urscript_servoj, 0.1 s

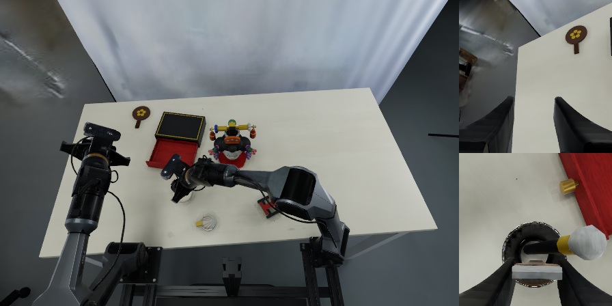R joints 66 117 -86 -5 34 10, 231 155 118, 27 42 -87, 85 -52 2, 33. L joints -2 50 -46 33 42 -1, 269 361 322, 80 34 -50, 0 -83 -56, 31. Camera -161 4 934, 53 -2 -85, -5 -100 -1
servoj([1.1505, 2.0344, -1.5084, -0.0931, 0.5967, 0.1675]) # right
rq_move(170) # right
servoj([-0.0263, 0.8643, -0.8097, 0.5790, 0.7334, -0.0196]) # left
rq_move(176) # left

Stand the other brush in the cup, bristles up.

servoj([1.1533, 2.0386, -1.4941, -0.0882, 0.5760, 0.1780]) # right
rq_move(201) # right
rq_move(175) # left
